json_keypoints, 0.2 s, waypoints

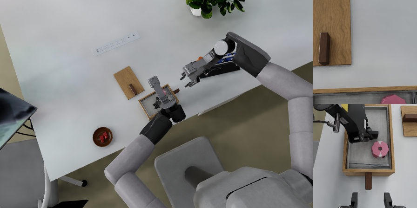R 520 -94 169, -6 60 -80, 99 10 0, 36. L 504 56 75, 44 5 -90, 11 -99 0, 10. Camera 283 172 1120, 20 -9 -98, -41 -91 0
{"right": {"points": [527.7, -165.7, 264.8, 492.4, -97.1, 168.6, 548.3, -91.3, 168.7]}, "left": {"points": [451.6, 50.5, 182.6, 506.0, 41.1, 75.0, 502.8, 70.9, 75.0]}}

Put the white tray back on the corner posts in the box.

{"right": {"points": [527.8, -165.8, 264.7, 491.7, -97.2, 168.7, 549.0, -91.2, 168.7]}, "left": {"points": [449.6, 49.4, 174.4, 502.9, 45.1, 66.5, 500.8, 65.0, 66.6]}}
